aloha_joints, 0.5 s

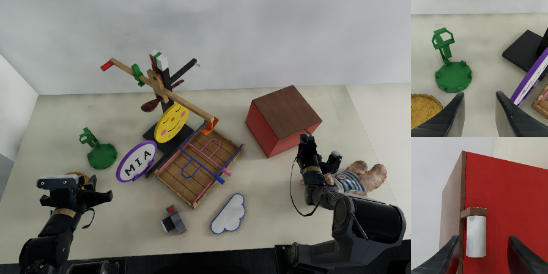R joints -14 93 -18 -8 -53 84, 361 -383 154, 93 -19 -31, -33 -11 -94, 40. L joints 1 32 -32 -1 36 1, 226 296 270, 83 1 -56, 0 -100 -1, 24. Camera -3 4 895, 48 -5 -88, -7 -100 2
[0.012, 0.552, -0.551, -0.025, 0.625, 0.020, 0.24, -0.240, 1.620, -0.319, -0.138, -0.929, 1.463, 0.40]

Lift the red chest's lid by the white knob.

[0.012, 0.552, -0.551, -0.025, 0.625, 0.020, 0.24, -0.230, 1.682, -0.384, -0.128, -0.941, 1.459, 0.41]
